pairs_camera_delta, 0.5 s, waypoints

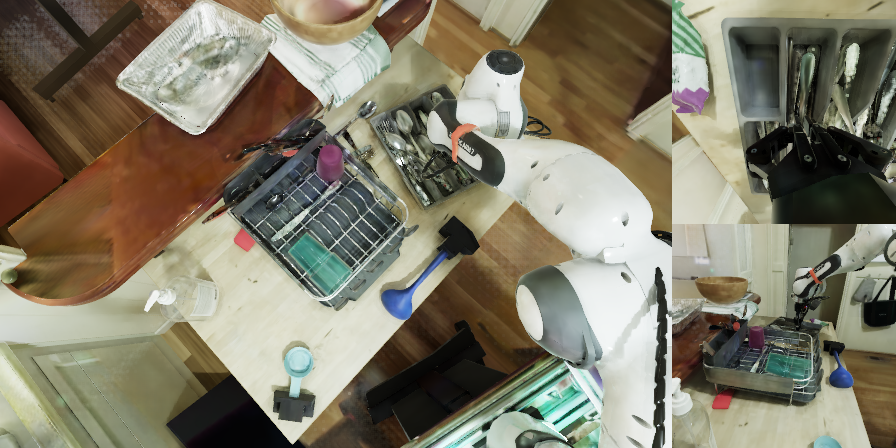R 311 -215 970, 0 26 97, -88 45 -12, 10. Camera 915, 0 -26 -97

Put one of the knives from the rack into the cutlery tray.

position x=+0 y=+2 z=-5 rotation rx=-0.5 ry=+0.0 rz=-0.1 grip=-10
